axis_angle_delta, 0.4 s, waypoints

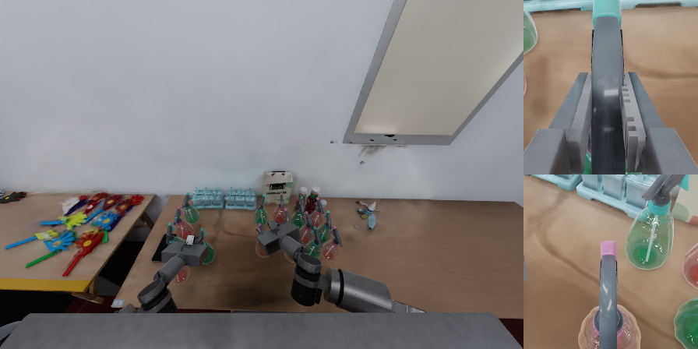R 467 -23 251, 72 38 -58, 46 -89 0, 78. L 449 280 183, 82 -10 -56, -11 -99 0, 12. Base. Camera 77 0 895, 75 0 -66, 0 -100 0

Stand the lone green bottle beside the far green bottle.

right position: 0.0 0.0 0.0; rotation: 0.18 0.75 -0.64 0.3; gripper: 7.8
left position: 1.4 0.1 2.2; rotation: 0.19 0.07 0.98 0.7; gripper: 0.0
base: 0.0 0.0 0.1
